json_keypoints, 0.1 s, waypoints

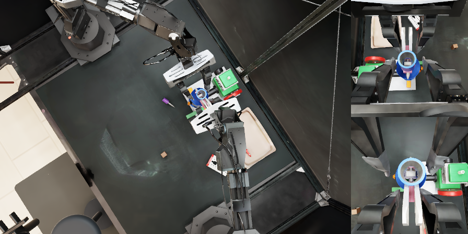R 206 -23 220, 3 36 -93, 100 -8 -1, 28. L 208 17 257, -5 -65 -76, -100 8 -1, 44. Camera 92 -31 1059, 2 3 -100, 84 -55 0
{"right": {"points": [202.8, -66.4, 331.9, 182.1, -20.7, 220.3, 229.7, -24.7, 220.1]}, "left": {"points": [213.2, 94.7, 348.8, 175.6, 19.8, 257.1, 239.6, 14.7, 257.4]}}

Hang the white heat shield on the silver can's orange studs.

{"right": {"points": [192.7, -95.7, 365.0, 170.7, -49.5, 253.4, 222.4, -53.5, 253.6]}, "left": {"points": [201.1, 117.6, 369.1, 164.1, 47.3, 273.4, 227.9, 35.5, 279.6]}}
